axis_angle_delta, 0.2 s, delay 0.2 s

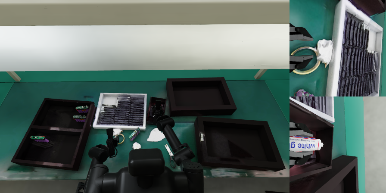R 664 -118 94, 85 -9 -52, -11 -99 0, 38. L 384 251 61, 65 5 -76, 8 -100 0, 37. Camera -94 1 1337, 57 0 -82, -1 -100 0

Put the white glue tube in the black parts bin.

right position: -0.1 0.0 -1.8; rotation: -0.47 0.75 0.46 0.2; gripper: 1.6
left position: 0.2 0.1 -2.1; rotation: 0.64 0.75 -0.18 0.2; gripper: 3.6
